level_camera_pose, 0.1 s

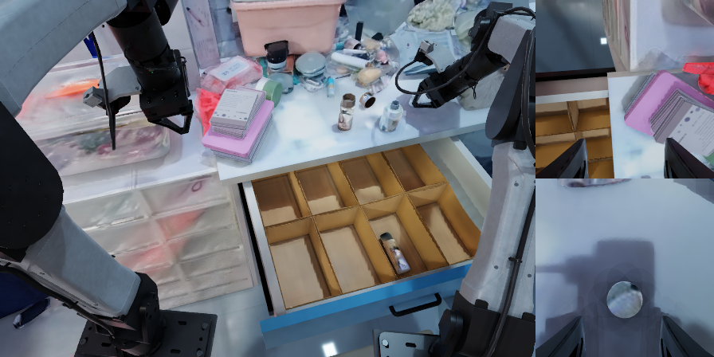R 346 535 618, -29 87 40, 81 0 58, 47. L -164 373 408, 2 99 15, -23 -14 96, 48. Camera 567, -4 80 59, 100 5 0
R587634404471587540581500558047 L459593352502599515477486596048

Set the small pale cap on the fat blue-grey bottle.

R585635406471586541581499558046
